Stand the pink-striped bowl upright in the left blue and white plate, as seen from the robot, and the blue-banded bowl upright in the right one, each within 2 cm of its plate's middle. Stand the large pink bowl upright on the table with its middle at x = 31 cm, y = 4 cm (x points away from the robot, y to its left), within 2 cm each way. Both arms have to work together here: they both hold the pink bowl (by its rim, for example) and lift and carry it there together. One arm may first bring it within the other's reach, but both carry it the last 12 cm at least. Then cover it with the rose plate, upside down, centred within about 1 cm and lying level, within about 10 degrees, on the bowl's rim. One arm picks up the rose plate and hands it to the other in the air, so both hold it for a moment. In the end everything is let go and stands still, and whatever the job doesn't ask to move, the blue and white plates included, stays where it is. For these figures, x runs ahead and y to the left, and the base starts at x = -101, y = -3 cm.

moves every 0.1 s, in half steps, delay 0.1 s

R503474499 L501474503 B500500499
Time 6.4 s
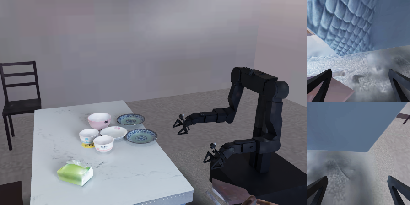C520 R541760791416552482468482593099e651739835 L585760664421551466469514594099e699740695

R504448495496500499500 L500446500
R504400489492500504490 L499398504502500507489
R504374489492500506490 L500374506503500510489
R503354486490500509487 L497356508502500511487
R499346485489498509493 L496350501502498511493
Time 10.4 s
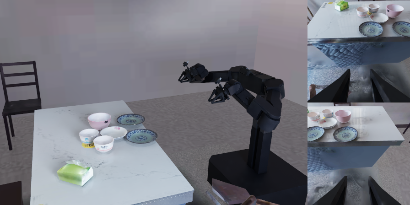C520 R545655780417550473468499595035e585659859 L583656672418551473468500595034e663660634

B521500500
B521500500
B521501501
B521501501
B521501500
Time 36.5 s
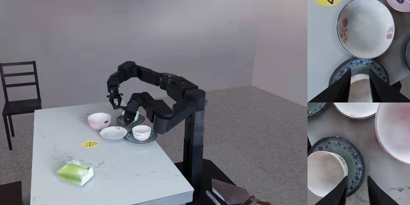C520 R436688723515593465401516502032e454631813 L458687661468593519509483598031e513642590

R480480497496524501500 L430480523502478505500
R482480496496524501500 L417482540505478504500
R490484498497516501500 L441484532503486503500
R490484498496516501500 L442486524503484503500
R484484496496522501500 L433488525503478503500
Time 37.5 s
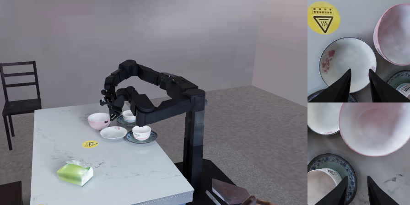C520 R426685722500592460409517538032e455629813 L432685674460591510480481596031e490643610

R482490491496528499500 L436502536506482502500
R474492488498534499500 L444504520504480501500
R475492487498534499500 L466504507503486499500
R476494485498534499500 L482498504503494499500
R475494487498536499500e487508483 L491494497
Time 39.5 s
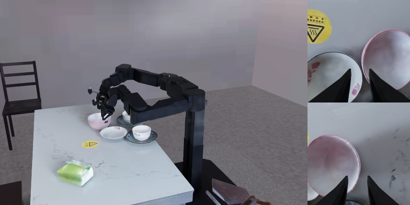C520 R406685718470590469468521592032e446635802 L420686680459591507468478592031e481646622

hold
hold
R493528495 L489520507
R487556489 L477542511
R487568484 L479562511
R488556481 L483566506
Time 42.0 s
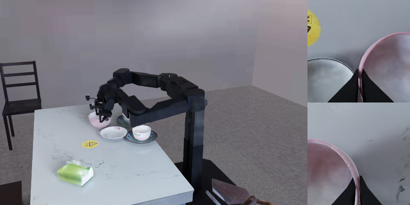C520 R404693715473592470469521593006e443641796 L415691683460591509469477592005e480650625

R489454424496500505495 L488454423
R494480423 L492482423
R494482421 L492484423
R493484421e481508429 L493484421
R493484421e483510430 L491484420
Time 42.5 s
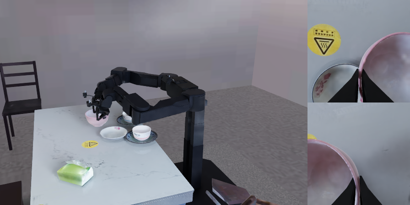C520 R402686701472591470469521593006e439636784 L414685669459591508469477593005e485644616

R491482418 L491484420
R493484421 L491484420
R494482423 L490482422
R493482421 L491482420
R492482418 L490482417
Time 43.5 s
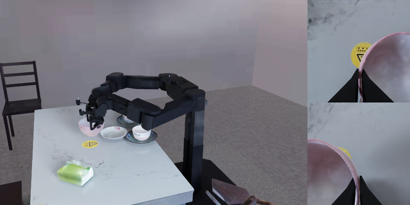C520 R400686664472591469469522593006e436638750 L411685632459591507470479593005e499644600

R497524473e499534478 L497524473
R500532487 L498532487
R498522489 L500524489
R498506489 L499504487
R498502489 L498500489
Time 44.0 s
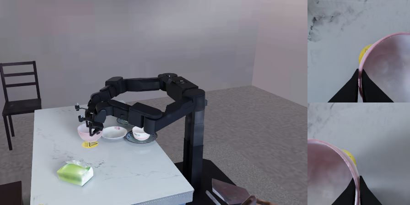C520 R399693662472591470469521593006e436643745 L411691630459591507469478592005e501647598

R497504490 L497502490
R499508491 L499508491
R499508491 L499510491
R499504491 L499506491
R497500490 L497502490
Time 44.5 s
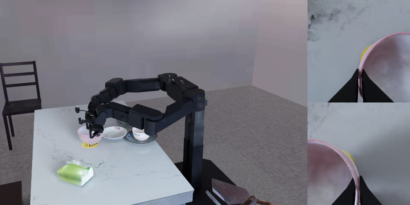C520 R399697661472591470469521593006e436645745 L411695629459591507469478592005e501649598

R497494490 L497496490
R497490490 L497492490
R497488490 L497488490
R497488490 L497488490
R498492493 L498490493
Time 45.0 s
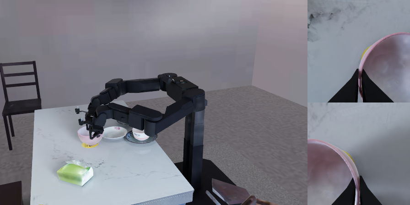C520 R399697661472591469469522593006e436646745 L411696629459591507469478592005e501650598

R500492496 L498492495
R499494497 L499494497
R501496498 L499494497
R501496498 L499496497
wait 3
R501506496 L501508496
R503514492 L503516492
R503520492 L503518492
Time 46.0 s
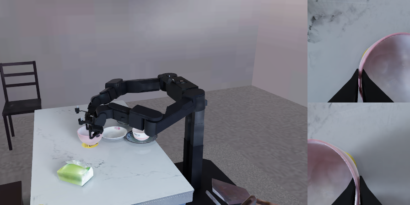C520 R399696660471590468469522592006e436646744 L411695628457590508469478592005e501650598

R505526493 L505526493
R505522498 L503524497
R504514499 L504516499
R504510501 L502510501
R504510501 L502510501
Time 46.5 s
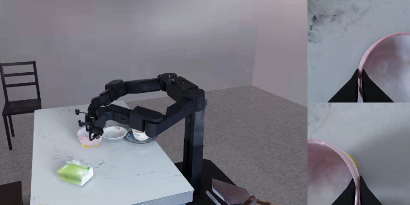C520 R399698659471590468469522592006e436648743 L411697627457590508469478592005e502651597

R504510501501500498529 L502510501501500498529
R502508501501500498529 L502510501501500498529
R504510501503500499523 L504508501501500498523
R501512504503502499505 L503508503
R500510506 L501504503
R500510506 L501504503
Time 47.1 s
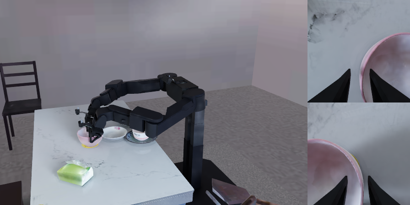C520 R399698658471590467468523592033e436648743 L411698627458590508468477592033e502651597

R500510506
R506486513 L511480500
R512462519 L522458499
R520432527498492499500 L538418501497504508500
R521406535495488496500 L546386508496508516500
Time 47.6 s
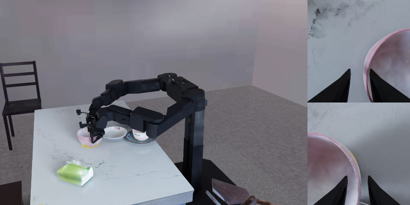C520 R403696661474591469468523592033e436647746 L415695625460591507466478591033e505650595

R512420536494486493493 L546384521495514524500
R511450529493484491493 L544406531497514526500
R513474524491482488500e496500545 L546424538495516524500
R507480515494488493500e497504531 L531444531498514516500e524500486
R506482519495488492500 L530438528498512518500e524500486
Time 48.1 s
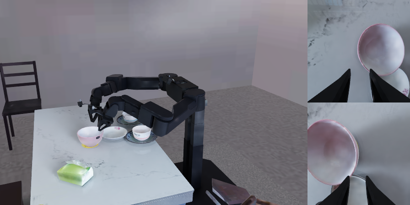C520 R406685668486592462460530587026e436641756 L425677629447584509477475594033e515645588

R516490521494482487500 L535432528498510523500
R509488529492484486500 L545436527496512522500
R510492536492480482500 L540442523495510519500
R519494537491474478500 L533450525496510518500
R515504540491476478500 L520460520497508514500
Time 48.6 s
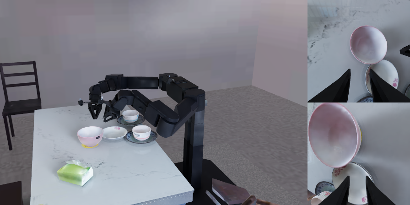C520 R412684673508590458447540575026e435643764 L433666633437576512485473595033e521645585

R508510541491478478500 L510472512497506508500
R508528543492478476500e501522539 L506482507
R506538541491480478500e501526532 L504482506
R496530535497490486500 L504482506
R495530526498494489500 L504482506
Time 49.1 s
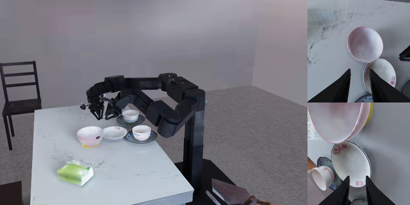C520 R416689680531584456441553561026e435647771 L433665633435575512487473595033e522645585

R502524518495492490500 L502486505
R501526520496494488500 L501494503
R496526522497496490500
R494516517498496493500
R494504511
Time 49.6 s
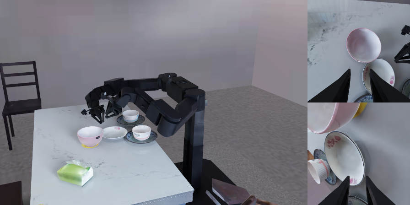C520 R418696684542581459440559554026e435653773 L434663634434574512488474596033e523644585

R493504508497500497500
R497508509497498497500
R498514512498498495500e500500506
R498512512498498495500e500498506
R490510516501500498500
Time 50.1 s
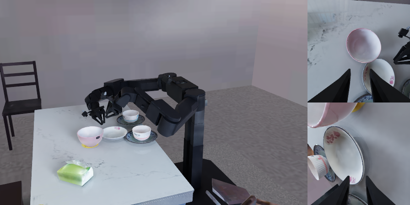C520 R419699685547579460441562551026e436654773 L434662634434574512488474596033e523644585

R488498510
R491498507
R493498508
R493498508
R493498508
R493498508
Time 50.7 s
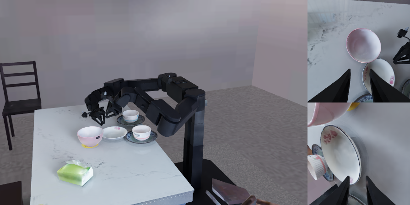C520 R419699685547579459441562551026e436654773 L434662634434574512488474596033e523644585

R494498504
R497498503
hold
hold
hold
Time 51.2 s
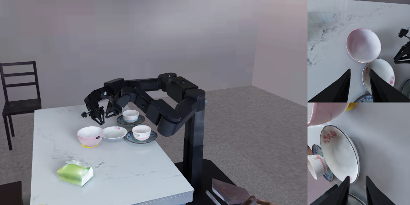C520 R418699686546578459441562552026e436654774 L434662634434574512488474596033e523644585

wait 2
R512516491
R525536484
R537546481
R541548481501496496500
R530534483
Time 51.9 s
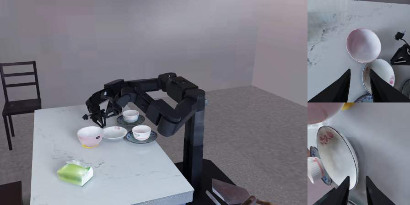C520 R421705684546577457442563551026e436656774 L434662634434574512488474596033e523644585

R523522483
R521514484
R517510487
R514508490
R514508492
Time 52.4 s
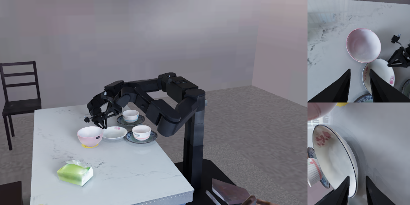C520 R422707683547577457442564551026e436658773 L434662634434574512488474596033e523644585

R514508492
R513506494
R506504496502498501474
R503502499502500501474
R501500498500500500487
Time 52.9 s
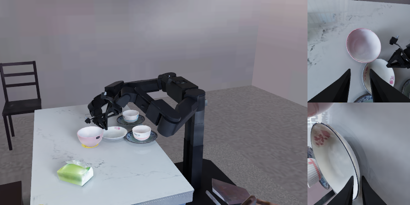C520 R424708682547578458442563551005e436659773 L434662634434574512488474596033e523644585

hold
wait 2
R500480506
R502460513
R500440528
R496416539496502505496
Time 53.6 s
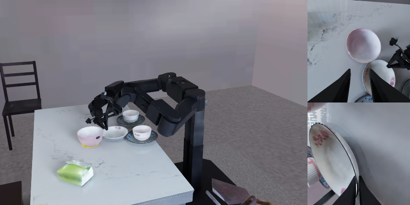C520 R426706684549578461442563552005e436657775 L434662634434574512488474596033e523644585

R487412540493504508496
R485408524484506520496
R485408505479510528496
R493428502484504522496e509484533
R491424501483506524496e508486531
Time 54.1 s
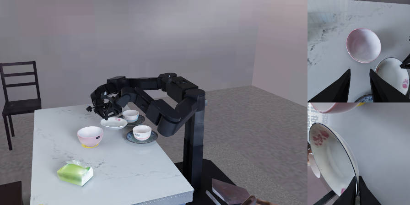C520 R424690688536579451436559549005e438651784 L434662634434574512488474596033e523644585

R486424497479512528496
R489422502478510532496
R485416499476512536496
R486418497476512536496
R490424498477510534496e511496529
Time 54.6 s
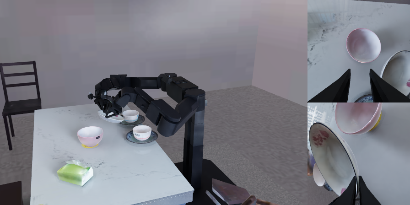C520 R421677686511575435427551547005e440649790 L434662634434574512488474596033e523644584

R487430500477512534496e509504527 L501494503499502508500
R488436498475512533496 L502488507499506515500
R492454499478510532496 L504484512500512523500
R491456501478510530496 L503484514500514530500
R489452500478512530496 L507496515498514529500
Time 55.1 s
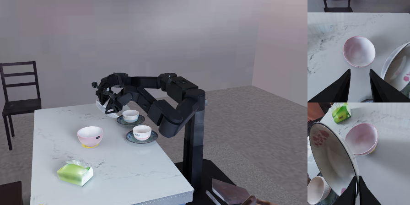C520 R418665683486562423419538545005e441650794 L433656636424564515498474597033e525646583

R487450502478512532496 L508492518497514531500
R489454500478512532496 L508488520499514532500
R489458502478512530496 L506490517497514531500
R489458500478512530496 L507492515497514531500
R487454502478512532496e501522503 L507490515500514530500
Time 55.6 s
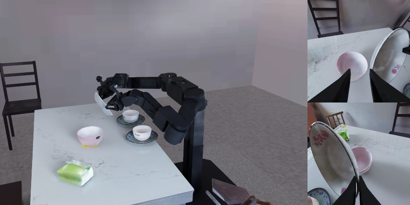C520 R415655681461538416416522549005e442652796 L434649641410535526520481596033e532654581

R489458500478512530496e501524498 L506492513499512527500e518544498
R492462497478510526496 L504492512499512527500e513542498
R500468494484506522496 L502498511501510520500
R502472494489504517496 L501504503500506513500
R501484498495502509496 L500506500500502506500
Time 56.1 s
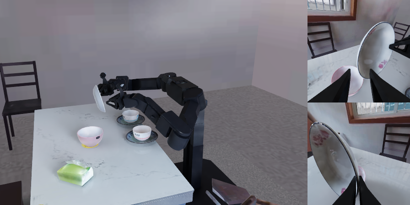C520 R412648680449516416416511553005e441656795 L436644644408514536534490593033e535660580

R500490500 L496514494
R500490500 L498514495
R500490500 L497514497
R499490502 L497514497
R499490502 L497514497
R499492502 L497510497
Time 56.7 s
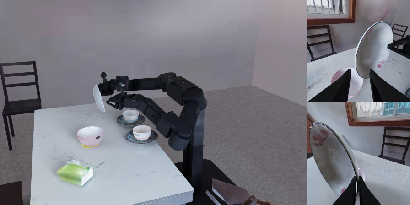C520 R412648680448515416416511553005e441656795 L436645644407514535534490593033e536661580

R499494502 L499504497
R499496502
hold
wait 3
L480504503
L466506505
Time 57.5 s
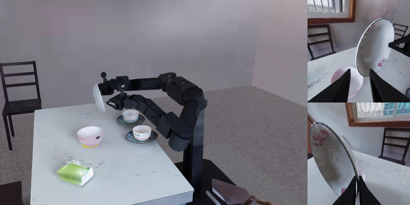C520 R412647680448514416416511553005e441656795 L435645644407513535533490594033e535662580

L456508503
L468506512
L474504512
L475502510
L474504514
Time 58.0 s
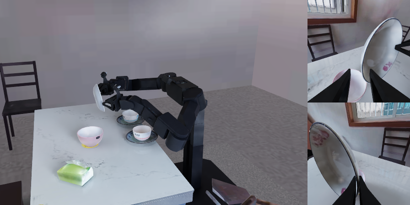C520 R412647680448514416416511553005e441656795 L429647643407514534532489594033e531662581

L477502515
L480500514
L479498511
L478496513
L481494512
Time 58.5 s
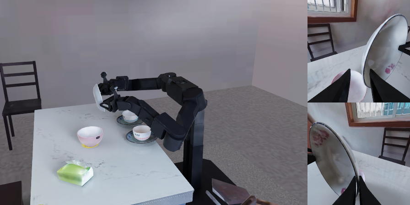C520 R412647680448514416416511553005e441656795 L426648644407514534532488594033e528663582

L488492510
L492490510
L495490509
L495490509
L494490511
L495492509
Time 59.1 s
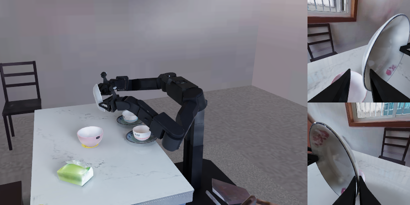C520 R412647680448514416416511553005e441656795 L425648645407514534533489594033e527663583

L497498503500498500466
L498500499500498500466
L501500504500500500481
L501500498500500500495
L501500498500500500495
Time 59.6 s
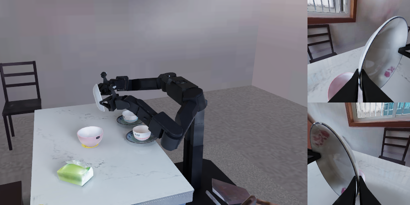C520 R412647680448514416416511553005e441656795 L424647646407514534533489594005e526663583

L499500496501498498495
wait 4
R500500500500500500524
R500500500500500500524
R500502500500500500519
R501506498 L502494501
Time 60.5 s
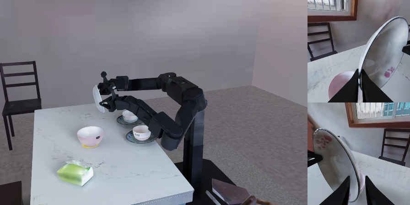C520 R412646680448513416416511553026e441656795 L424649646407516533532489594005e525662583

R501506498 L502494501
R500504500 L502494501
R500504500 L502494501
R511500517 L502496501
R523498536
R524494562
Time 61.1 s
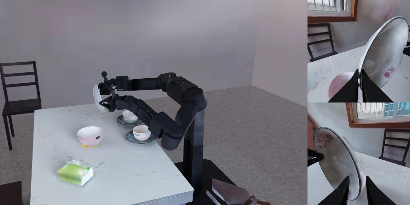C520 R414646681449513415416511553027e442656796 L424648646407515533532489594005e525662583

R519492575
R513496558
R508506543 L499502497495502507495
R501514537 L498504495491504514495
R496514528 L495514483482504519495
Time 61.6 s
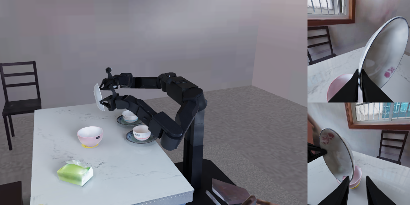C520 R418643695448512415416510553027e448655809 L424645648407509537536494593005e526663583

R492510516 L489526471480502520495
R500510500 L487542461481500518495
R501510498 L485544465478500520495
R501510498 L487540465478500520495
R501510498 L487538465480502520495
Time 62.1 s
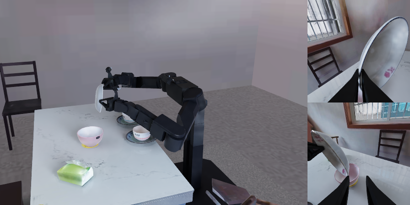C520 R417643698447512416417510555027e450655812 L423645646410491543540523589005e529664582

R501510498 L487540465480502520495
R501506498 L486542463480500520495
L486542463480500520495e508520501
L486542463480502520495e506520500
L486536463482502521495
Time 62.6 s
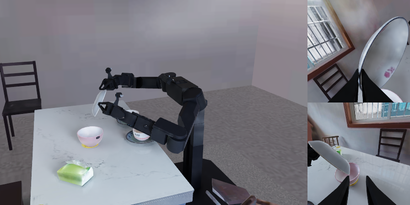C520 R417644698447513416417511554027e450655812 L423649642418478552536550578005e531665582

L485530465481500523495
L486534469479502522495
L484542473480504520495
L483544470480502520495
L484540475481502523495
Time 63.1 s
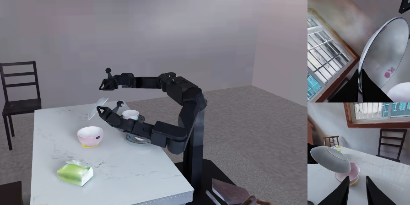C520 R417644698447513416417511554027e450655812 L422651635428468562522573564005e530666582

L482542481482504521495
L481546482482504521495
L482546481481504523495
L482544479481504523495
L480550478480502520495
